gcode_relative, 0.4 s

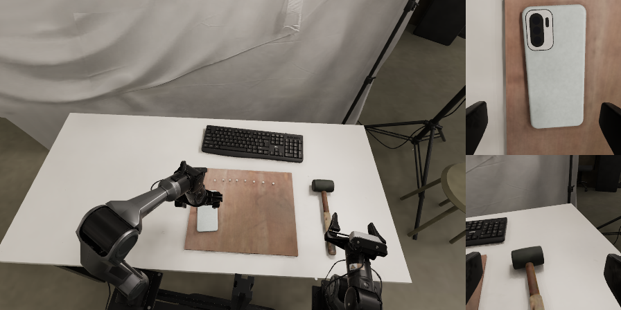R 178 -332 201, 96 -18 -23, -21 -98 -8, 100. L 254 136 102, 8 -2 -100, 2 -100 2, 94. Camera -104 15 946, 56 2 -83, 5 -100 1

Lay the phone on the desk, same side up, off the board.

T2 G91 G1 X3.6 Y-7.6 Z-7.0 A1.7 B3.5 C2.7 S94.0
